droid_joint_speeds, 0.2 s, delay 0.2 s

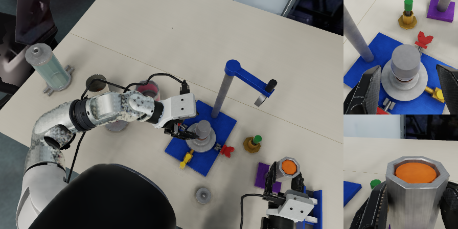R joints -4 -11 -20 -17 15 14 29, 329 -200 113, 96 27 -2, 27 -96 -1, 45. L joints -57 54 -31 -19 -58 55 -16, 315 31 120, 40 -71 -58, -87 -50 1, 55. Camera 92 -37 697, 34 21 -92, 52 -85 0

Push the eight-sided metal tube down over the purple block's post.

[-0.02, 0.06, 0.02, 0.35, -0.07, -0.34, 0.06, 0.63, -0.06, -0.13, -0.11, 0.13, 0.09, -0.03, -0.01, 0.39]
